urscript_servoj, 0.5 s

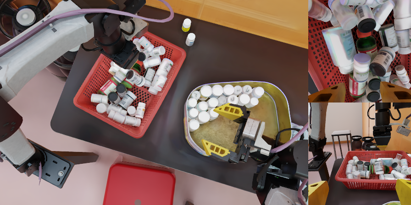R joints 11 97 36 60 -82 0, 284 -90 197, -4 100 0, 100 4 -2, 74. L joints -15 111 97 -73 5 -4, 363 196 133, 5 -10 -99, -19 -98 8, 38. Camera 164 8 768, 19 8 -98, 44 -90 1
servoj([0.1884, 1.6868, 0.6233, 1.0407, -1.4277, -0.0057]) # right
rq_move(54) # right
servoj([-0.2663, 1.9286, 1.6931, -1.2661, 0.0807, -0.0785]) # left
rq_move(152) # left

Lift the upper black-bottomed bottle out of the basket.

servoj([-0.4035, 1.8078, 1.5159, -1.2908, 0.0058, -0.4374]) # left
rq_move(154) # left
